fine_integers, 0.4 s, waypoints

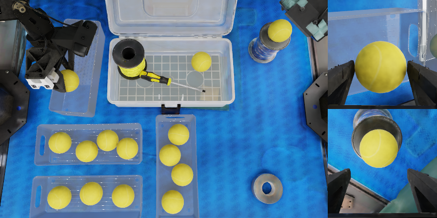R 178 -284 177, 10 9 -99, 71 70 13, 61. L 55 245 100, -36 -12 -92, -93 10 35, 53. Camera -137 10 678, 20 0 -98, 1 -100 0
17807,-28447,17660,11874,28400,1854,6131,5517,24468,10025,18853,-20394,-2289,5258

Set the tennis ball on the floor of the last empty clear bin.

17612,-28568,16276,11845,28451,1731,6236,5097,24320,8820,18887,-20394,-2355,4721
